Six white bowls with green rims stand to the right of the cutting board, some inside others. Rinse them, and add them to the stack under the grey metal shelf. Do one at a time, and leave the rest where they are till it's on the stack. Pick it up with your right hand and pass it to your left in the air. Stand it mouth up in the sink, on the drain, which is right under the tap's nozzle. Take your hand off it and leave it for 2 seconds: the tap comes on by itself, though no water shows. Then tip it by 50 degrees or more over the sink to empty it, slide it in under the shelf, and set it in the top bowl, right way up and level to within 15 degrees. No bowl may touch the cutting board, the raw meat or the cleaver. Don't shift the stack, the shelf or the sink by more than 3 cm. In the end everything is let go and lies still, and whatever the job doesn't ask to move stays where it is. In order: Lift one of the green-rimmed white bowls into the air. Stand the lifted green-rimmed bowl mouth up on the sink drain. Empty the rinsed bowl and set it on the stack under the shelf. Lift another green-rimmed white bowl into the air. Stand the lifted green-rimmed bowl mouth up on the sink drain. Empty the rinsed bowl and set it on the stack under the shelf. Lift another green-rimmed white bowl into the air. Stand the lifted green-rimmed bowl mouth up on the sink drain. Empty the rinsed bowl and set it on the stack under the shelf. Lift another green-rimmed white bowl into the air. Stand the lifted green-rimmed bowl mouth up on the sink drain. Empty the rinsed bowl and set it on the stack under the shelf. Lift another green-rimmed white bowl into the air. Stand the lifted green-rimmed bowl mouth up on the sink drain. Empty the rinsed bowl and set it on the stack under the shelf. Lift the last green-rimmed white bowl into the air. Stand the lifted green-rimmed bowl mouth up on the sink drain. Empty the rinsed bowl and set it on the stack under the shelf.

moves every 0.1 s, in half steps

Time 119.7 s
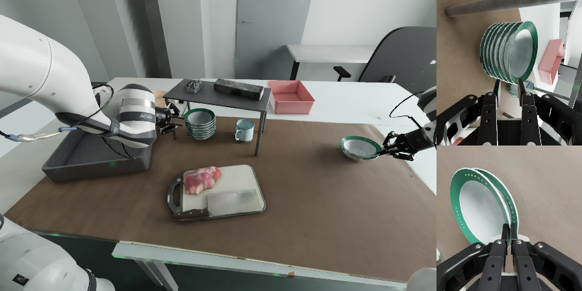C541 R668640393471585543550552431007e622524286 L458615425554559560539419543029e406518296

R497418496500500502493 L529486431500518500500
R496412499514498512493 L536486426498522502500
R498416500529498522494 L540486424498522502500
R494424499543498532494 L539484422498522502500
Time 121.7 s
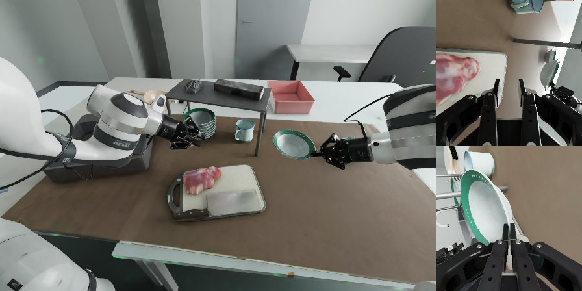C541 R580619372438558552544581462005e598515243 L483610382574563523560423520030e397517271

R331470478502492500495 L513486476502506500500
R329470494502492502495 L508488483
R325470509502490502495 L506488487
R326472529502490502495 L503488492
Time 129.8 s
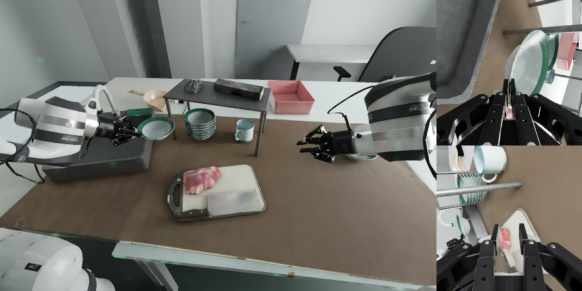C541 R575615377438557554543583463029e599515245 L415616405556563553551423538006e394517271

R680532499497508494500 L324514541493478493494
R680536501495508495500 L325520547493478493494
R680542503493508497500 L325524551491478495494
R683548508493508497500 L335536550493480495494
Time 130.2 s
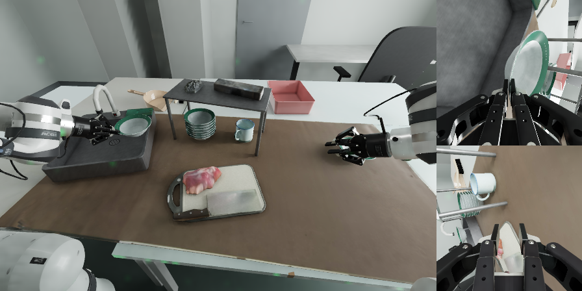C541 R600616376442556558541583461029e601515247 L389618412550562560543422545006e393517280

R686550516493508497500 L342544551493482497494
R689554522491508495500 L355558549493482497494
R691556521491508495500 L366566551495482497494
R691558521489508495500 L380576553497484496494
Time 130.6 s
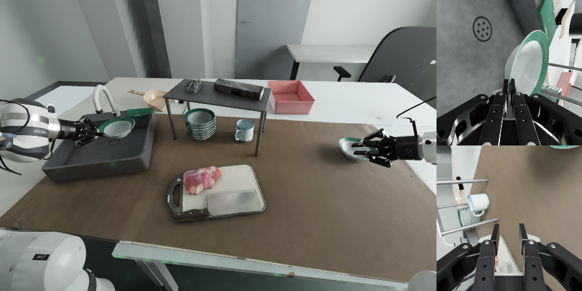C541 R626619377446556563538583459029e607515255 L367626418544564563539423551006e391518295

R693558519490508497500 L390580552497484496494
R694560517490508497500 L411584545496488499494
R696560517491506495500 L429586538492492499494
R690568517489506495500 L455568527494496499494
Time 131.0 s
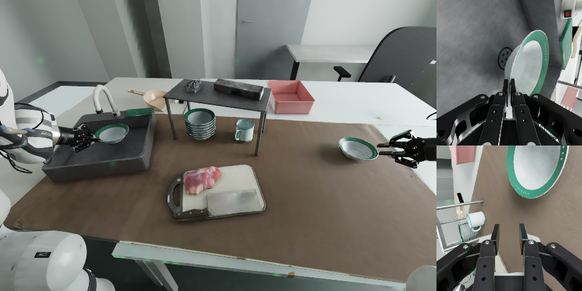C541 R652622379451556566535583456029e615517266 L355639424539567563537426556006e389523311

R684576518489506495500 L470548518
R643594526490502497500 L483528508
R604608532490500497500 L488516502
R559606532490498497500 L491512495
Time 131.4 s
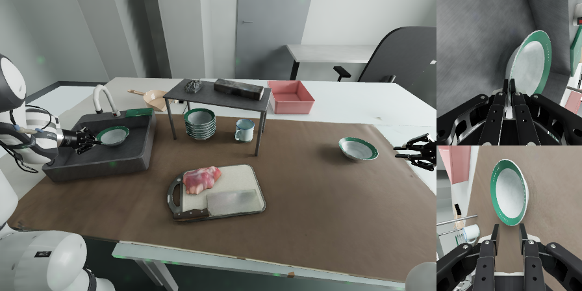C541 R671629382454558567535581453029e624521278 L353644427539568563537426556006e389526318

R529594532492498499500 L493510493
R518568524494498499500 L493508493
R514546516 L493508493
R516532510 L493508493
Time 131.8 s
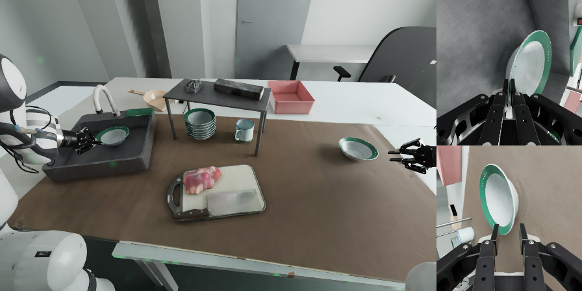C541 R672636385453559566535581453029e628525284 L353644427539567563537426556006e389526318

R517528508 L493508493
R517528506 L493506493498498498525
R515530504 L495506495498498500525
R513526504 L497506496498500500525
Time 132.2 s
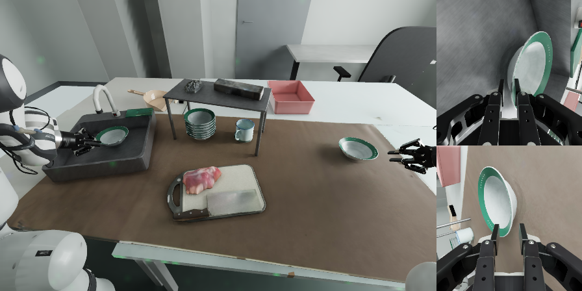C541 R673638385453559565535580452029e629525285 L351645426540567563535425557023e388527318

R510518503 L502502498498500500513
R506508501 L501488496
L497476490496500503500
R500494498 L489462479495500505500
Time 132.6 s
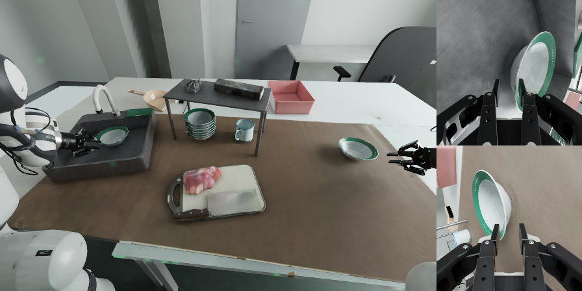C541 R674640386453560565535580451029e630527287 L351646426539567563536426557030e388527318

R497494496 L483450466491500507500
R497494496 L482444462489500506500
R497494494 L486442462490498503500
R497494494 L495456466494498501500
